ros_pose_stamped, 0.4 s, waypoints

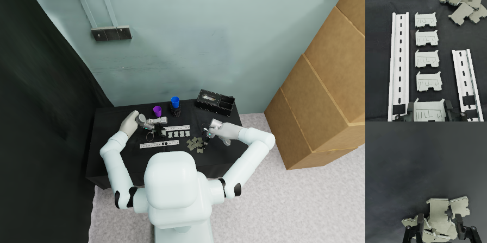R 399 -210 47, -3 25 -97, -89 43 14, 46. L 524 82 47, -1 -57 -82, -100 2 0, 47. Camera -177 -25 1336, 52 -3 -85, -10 -100 -2
right_pose: {position: {x: 0.3986, y: -0.2105, z: 0.0473}, orientation: {x: -0.521, y: 0.844, z: 0.115, w: 0.053}}
right_gripper: {position: 0.0464}
left_pose: {position: {x: 0.5241, y: 0.0823, z: 0.0466}, orientation: {x: 0.667, y: -0.681, z: 0.212, w: 0.213}}
left_gripper: {position: 0.0466}

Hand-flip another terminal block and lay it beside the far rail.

right_pose: {position: {x: 0.3963, y: -0.2058, z: 0.0228}, orientation: {x: -0.522, y: 0.843, z: 0.116, w: 0.050}}
right_gripper: {position: 0.0469}
left_pose: {position: {x: 0.5230, y: 0.0768, z: 0.0205}, orientation: {x: 0.671, y: -0.679, z: 0.209, w: 0.212}}
left_gripper: {position: 0.0357}
